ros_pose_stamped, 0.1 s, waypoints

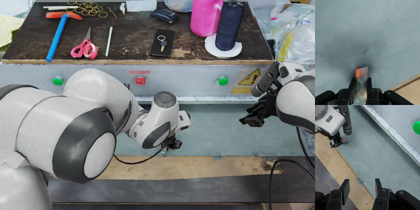R 429 -276 293, 28 35 -89, 79 -62 0, 44. L 461 -25 17, 6 -4 -100, -48 -88 0, 20. Camera -2 7 933, 59 0 -80, 0 -100 0
right_pose: {position: {x: 0.4288, y: -0.2762, z: 0.2933}, orientation: {x: -0.875, y: -0.426, z: -0.207, w: 0.101}}
right_gripper: {position: 0.0444}
left_pose: {position: {x: 0.4611, y: -0.0253, z: 0.0171}, orientation: {x: 0.969, y: -0.245, z: 0.034, w: 0.010}}
left_gripper: {position: 0.0200}

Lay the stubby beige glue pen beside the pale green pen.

right_pose: {position: {x: 0.4283, y: -0.2758, z: 0.2937}, orientation: {x: -0.876, y: -0.424, z: -0.207, w: 0.103}}
right_gripper: {position: 0.0438}
left_pose: {position: {x: 0.4636, y: -0.0233, z: 0.0680}, orientation: {x: 0.970, y: -0.239, z: 0.033, w: 0.012}}
left_gripper: {position: 0.0003}
